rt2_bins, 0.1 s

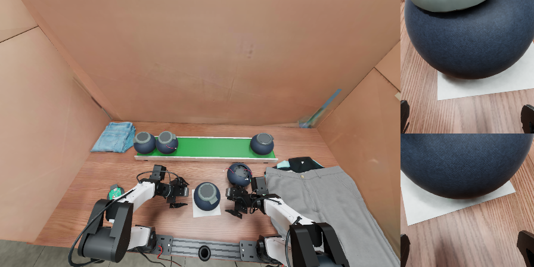R 194 -110 46, 17 70 -69, 98 -16 7, 93. L 210 107 62, 11 -76 -64, -99 -2 -14, 93. Camera -46 13 850, 64 5 -76, 6 -100 -1

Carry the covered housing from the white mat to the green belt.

0 129 129 126 128 128 129 0 128 126 127 128 128 128 0
